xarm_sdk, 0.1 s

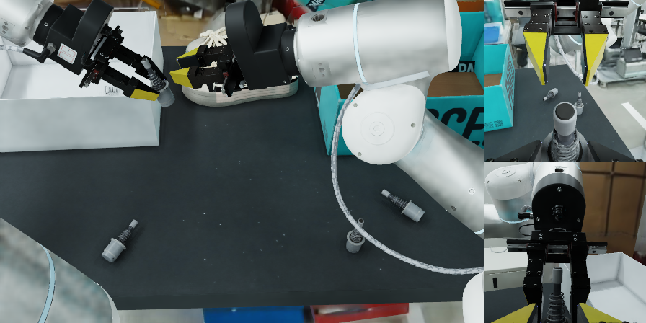R 672 127 313, 22 91 -34, 97 -23 0, 25. L 682 173 271, -19 -84 -50, -97 23 0, 31. Camera 57 43 813, 66 -1 -75, -1 -100 1
right.set_servo_cartesian([671.5, 127.0, 313.4, 179.7, -70.1, 77.0])
right.set_gripper_position(256)
left.set_servo_cartesian([682.2, 173.2, 270.8, -179.7, -60.0, -103.4])
left.set_gripper_position(315)

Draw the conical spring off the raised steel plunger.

right.set_servo_cartesian([674.3, 138.4, 309.0, 179.9, -70.2, 76.8])
right.set_gripper_position(243)
left.set_servo_cartesian([682.1, 173.1, 271.0, -179.6, -60.1, -103.4])
left.set_gripper_position(0)
